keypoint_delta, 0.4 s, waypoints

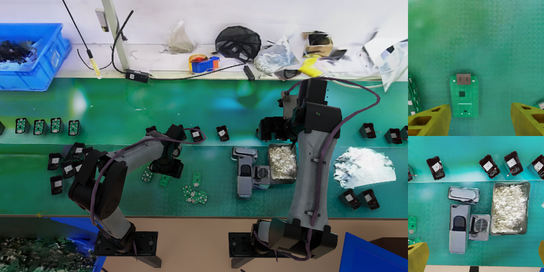R 241 606 407, -2 89 46, 100 2 1, 94. L -127 873 391, 1 100 4, 97 0 -24, 52. Camera 918, 1 84 54, 100 -1 0

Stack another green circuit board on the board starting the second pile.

R500500500 L599473504513497508500502485
